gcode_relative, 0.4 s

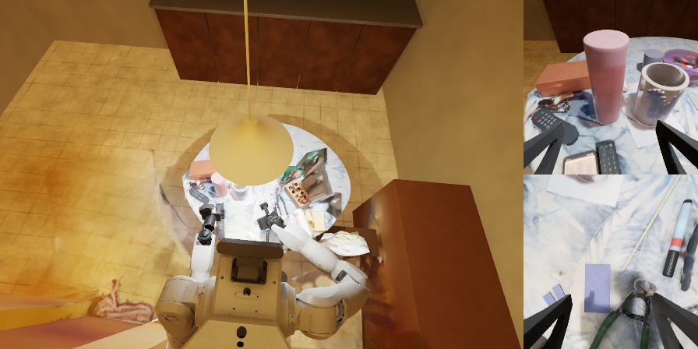R 420 -44 119, 35 29 -89, 52 -85 -7, 78. L 455 246 211, 94 -1 -34, -1 -100 0, 89. Camera 59 -26 1480, 43 2 -90, 8 -100 2

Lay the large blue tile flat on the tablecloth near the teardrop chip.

T1 G91 G1 X-1.0 Y6.0 Z-17.1 A-2.0 B2.2 C0.1 S78.2
